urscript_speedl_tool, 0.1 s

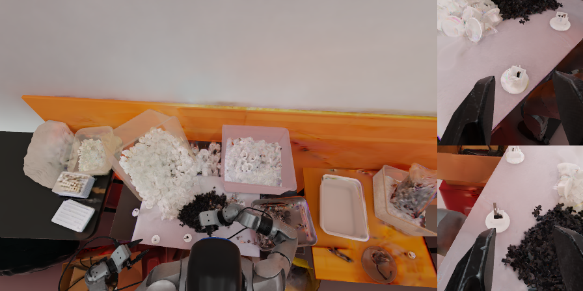R -60 923 116, -82 54 -20, -24 0 97, 40. L -263 943 44, 72 42 55, 61 -2 -79, 39. Camera 1004, 2 89 45, 100 -2 0

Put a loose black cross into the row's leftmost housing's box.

speedl(in_tool([0.000, 0.000, 0.000, 0.00, 0.00, 0.00]), a=5) # right
rq_move(132) # right
speedl(in_tool([0.009, 0.002, -0.017, -0.01, -0.03, -0.03]), a=5) # left
rq_move(132) # left
